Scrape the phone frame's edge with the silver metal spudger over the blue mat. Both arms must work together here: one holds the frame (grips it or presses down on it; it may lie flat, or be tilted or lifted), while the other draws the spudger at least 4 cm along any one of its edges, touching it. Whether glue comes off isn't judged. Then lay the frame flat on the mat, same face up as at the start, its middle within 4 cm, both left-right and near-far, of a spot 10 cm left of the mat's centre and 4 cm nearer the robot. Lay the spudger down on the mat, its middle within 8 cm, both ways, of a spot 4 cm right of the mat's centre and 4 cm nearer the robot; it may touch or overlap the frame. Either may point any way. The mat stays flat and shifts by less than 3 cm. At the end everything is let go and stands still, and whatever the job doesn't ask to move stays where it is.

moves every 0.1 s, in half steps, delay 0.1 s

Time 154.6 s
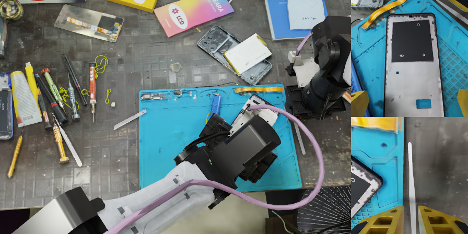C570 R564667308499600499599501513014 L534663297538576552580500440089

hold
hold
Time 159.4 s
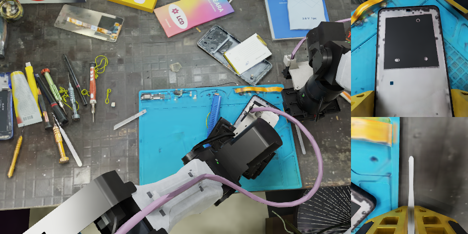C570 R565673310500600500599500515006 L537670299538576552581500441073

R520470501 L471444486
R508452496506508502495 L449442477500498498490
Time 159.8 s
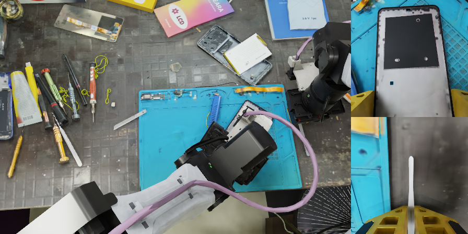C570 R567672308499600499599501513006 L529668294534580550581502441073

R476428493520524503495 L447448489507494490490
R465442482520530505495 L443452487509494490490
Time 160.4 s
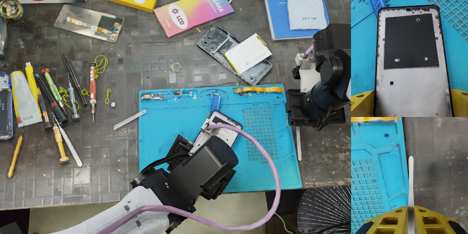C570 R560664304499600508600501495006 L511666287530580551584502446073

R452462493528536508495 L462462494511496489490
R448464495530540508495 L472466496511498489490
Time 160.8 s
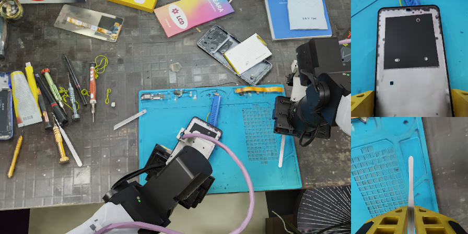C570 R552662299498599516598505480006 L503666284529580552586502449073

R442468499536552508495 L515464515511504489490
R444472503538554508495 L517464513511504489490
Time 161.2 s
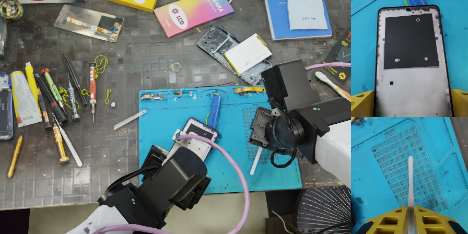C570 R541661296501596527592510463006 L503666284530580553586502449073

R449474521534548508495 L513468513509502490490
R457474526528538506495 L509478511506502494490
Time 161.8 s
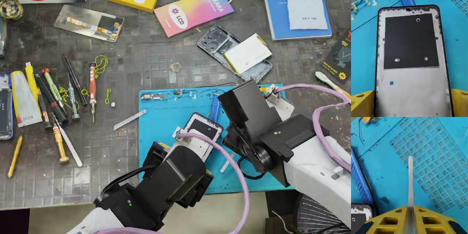C570 R532662296506594535583515447006 L504663285533577555585501447073

R472470533516506503495 L504496504
R476470531516506503495 L504496504
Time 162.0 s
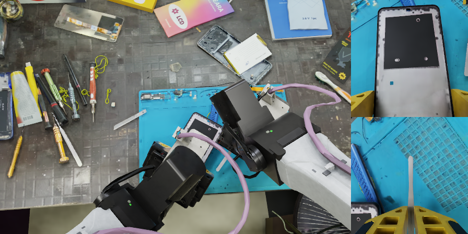C570 R530662297506593535583515446006 L504663285533577555585501447073

R478470529514506501495 L504496504
R476470529514504501495 L502498502
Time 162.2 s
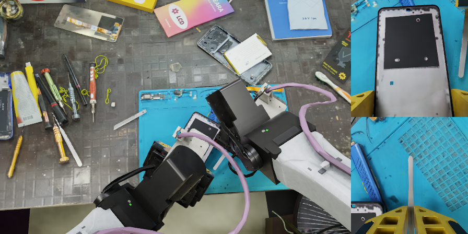C570 R529662297506593536583515446006 L505662286533576555585501447073

R474470527514504501495
R481472523512504501495
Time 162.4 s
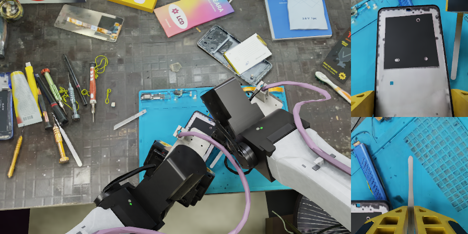C570 R527662298506593536583516446006 L505662286534576555585501447073

R487472523512504501495
R491472522512504501495
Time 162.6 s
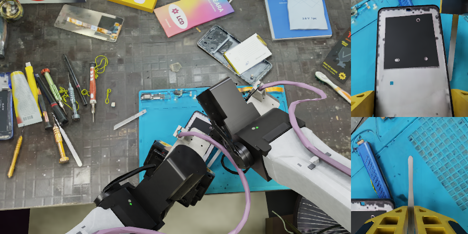C570 R526662299506593536583516446006 L505662286534576555585501447073

R495472520512502501495
R495472518512502501495
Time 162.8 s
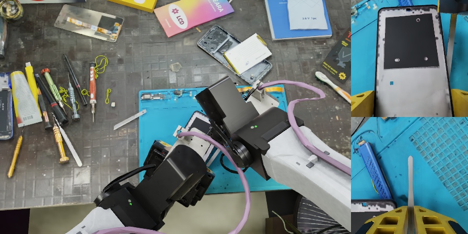C570 R526662299506593536582516445006 L505662286534576555585501447073

R495472518512502501495
R493472518512502501495
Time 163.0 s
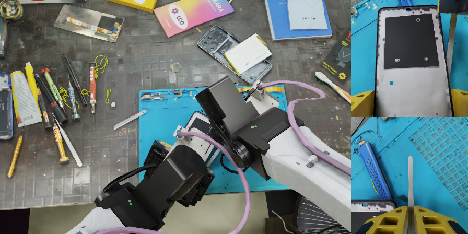C570 R526661299506593537582516445006 L505662286534576555585501447073

R493474516510502501495
R495478512508502502495
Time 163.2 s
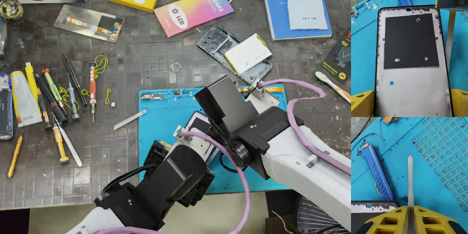C570 R526660300507592539582517446006 L505662286534576555585501447073

R500486506
R500490504
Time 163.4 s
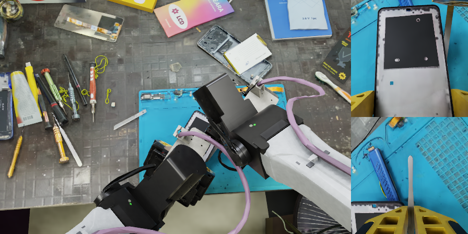C570 R526659301507592540582517446006 L505662286533576555585501448073

R500492504
R498496502
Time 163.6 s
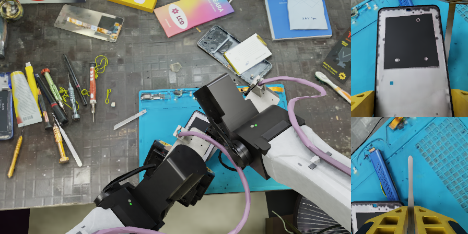C570 R526659301507591540582518445006 L505662286533576556585501448073

R498496502
R498498502
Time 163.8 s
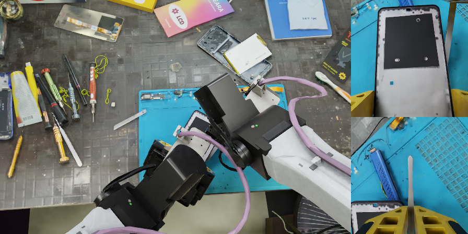C570 R526658301507591540582518445006 L505662286533576556585501448073

R498498504
hold
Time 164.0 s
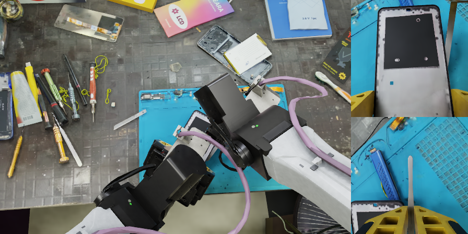C570 R526658301507591541582518445006 L505662286533576556585501448073

hold
R496500502
R496500502
R496500502
R496500502
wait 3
R492500506
R488500507
R491500514
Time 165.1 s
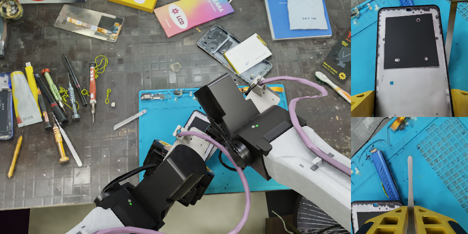C570 R526658301507591541582519446006 L504662286533576556586502448073

R495502516
R501506522
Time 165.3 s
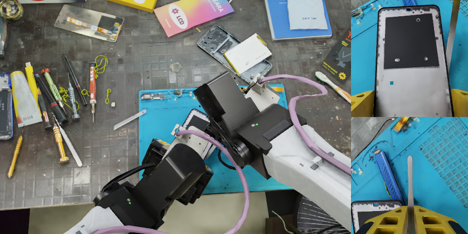C570 R525657302506591541582519446006 L504662287532576557586502449073

R505508526 L504502496
R510506533 L504502496
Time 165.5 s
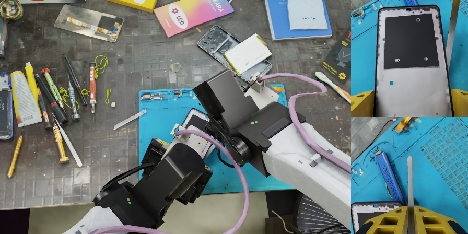C570 R526658303506591541582519445006 L504662287532576557586502450073

R510506535 L504502496
R508506537 L502502496
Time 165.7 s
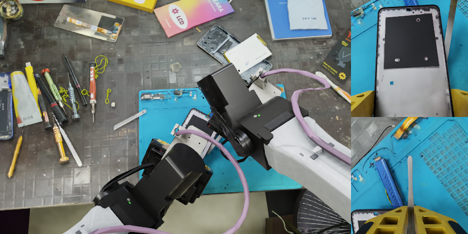C570 R527658305507591540581519444006 L504662287532576557586502449073

R506506536 L502500496
R500506528
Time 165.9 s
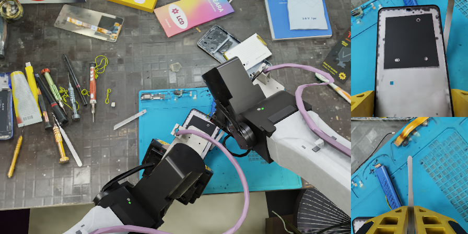C570 R528658307507591540581518445006 L504662287532576556586501449073

R501506526
R499506524
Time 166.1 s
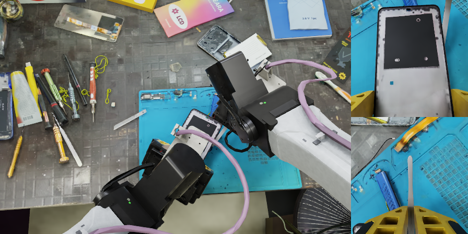C570 R529658308507591540582518445006 L504662287532576556586501449073

R500506528
R499506524
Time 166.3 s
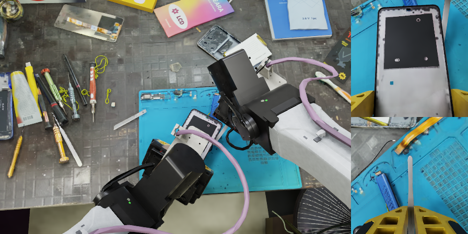C570 R530658310507591540582518445006 L504662287532576556586501449073

R497504524
R499504526
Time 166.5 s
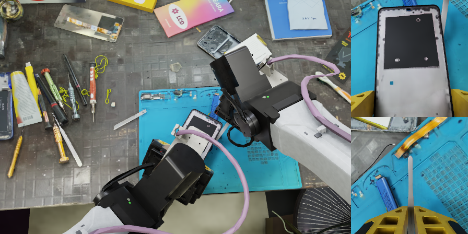C570 R530658311507591540582518445006 L504662287532576556586501449073

R499504526
R497504522
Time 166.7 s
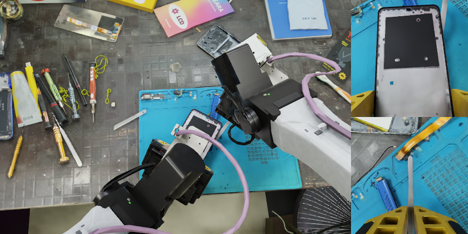C570 R531658312507591540582518445006 L504662287532576556586501449073

R493506516
R491506514
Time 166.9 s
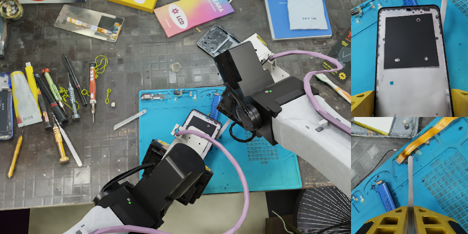C570 R531658312507591540582518445006 L504662287532576556586501449073

R491506512
R491504512
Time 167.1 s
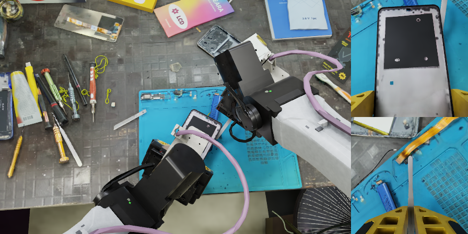C570 R531658312507592540582517445006 L504662286532577556586501449073

R491502512
R493500510 L504498502
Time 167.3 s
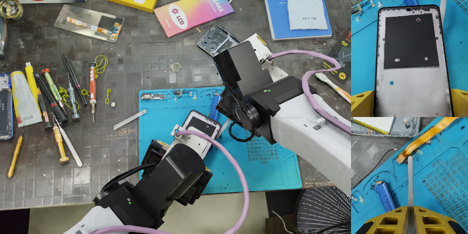C570 R531659313507592539582517446006 L503662286531577556586502449073

R494498508 L504496500
R496498506 L506496500
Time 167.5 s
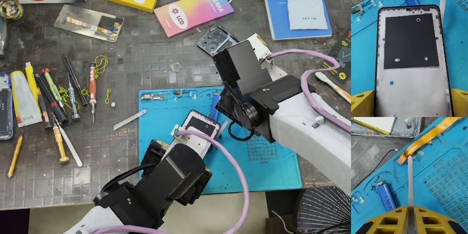C570 R531659313507592540582517446006 L503662286531577556586502449073

R496498506 L506496500
R496498506 L506496500
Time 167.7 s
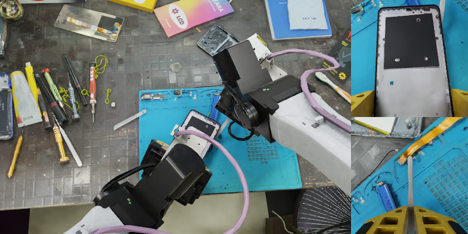C570 R531659313507592540582518446006 L503662287531577556586502449073

R498498504 L506498500
R498496504 L506498500
R498496504 L506498500
R498496504 L506498500
L504498500
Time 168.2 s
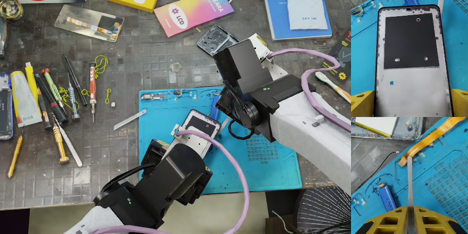C570 R530658316504590543581522446006 L505662286534576555585500447073

R507508486494500496495 L490502505
R516518473488500491495 L481502511502492504490
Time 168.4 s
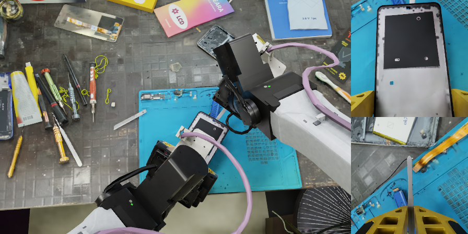C570 R529656318503589545581525447006 L506661285536576554584499445073

R516518471488500491495 L481504511502490504490
R516518471488500491495 L484504507502492504490
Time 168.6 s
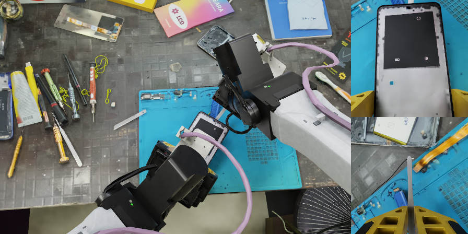C570 R529657317503589545581524446006 L507662285536576554584499445073

R513516475488500491495 L486502505502492504490
R511514479492500494495 L488502507502494502490
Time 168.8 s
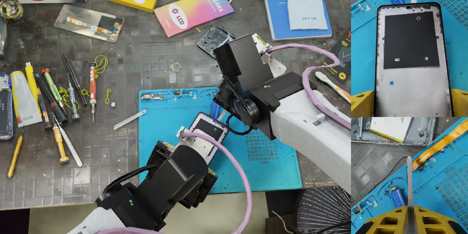C570 R529657316504590543581522446006 L506662285536576554584499445073

R509512484494500496495 L490502505502494502490
R507508490 L492502504
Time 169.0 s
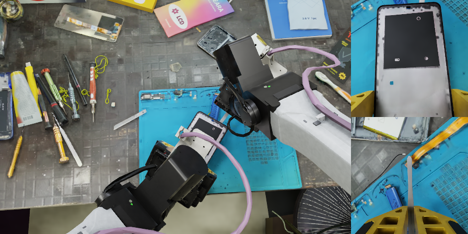C570 R530659314505591541581520445006 L505662286534576555584500446073

R502502498 L496502502
hold
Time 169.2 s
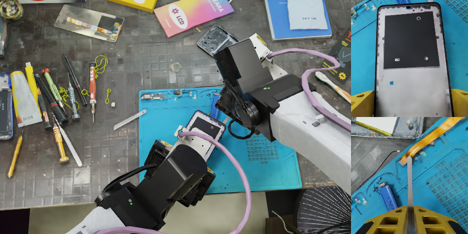C570 R530659314506592540581519445006 L505662286534576555585501447073

R500498504
R500498504
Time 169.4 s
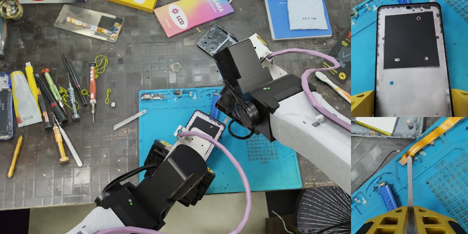C570 R530659314506592540582519445006 L505662286533576556585501447073

R512498497
R523498491
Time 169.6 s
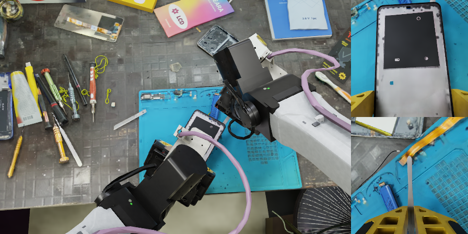C570 R531659314506592540582519445006 L505662286533576555585501448073

R531496484498500494495
R531486486497498488495
